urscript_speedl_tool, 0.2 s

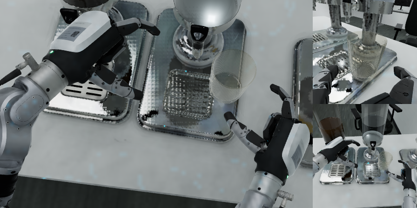R 189 713 263, -51 24 83, 84 -9 54, 91, tips 12 81 174, 12 194 177, -1 112 104, -22 117 102, -41 127 102. L -22 585 291, 85 51 -16, 29 -20 94, 96, tips 13 82 167, 16 200 176, 17 111 101, 38 117 97, 57 126 94. Camera 809, 0 94 35, 100 0 0

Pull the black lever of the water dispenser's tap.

speedl(in_tool([0.017, 0.011, 0.036, -0.04, 0.48, 0.10]), a=5) # right
rq_move(0) # right
set_thumb([0.000, 0.000, 0.000]) # right
set_index([0.000, 0.000, 0.000]) # right
set_middle([0.000, 0.000, 0.000]) # right
set_ring([0.000, 0.000, 0.000]) # right
set_little([0.000, 0.000, 0.000]) # right
speedl(in_tool([0.000, 0.000, 0.000, 0.00, 0.00, 0.00]), a=5) # left
rq_move(0) # left
set_thumb([0.000, 0.000, 0.000]) # left
set_index([0.000, 0.000, 0.000]) # left
set_middle([0.000, 0.000, 0.000]) # left
set_ring([0.000, 0.000, 0.000]) # left
set_little([0.000, 0.000, 0.000]) # left
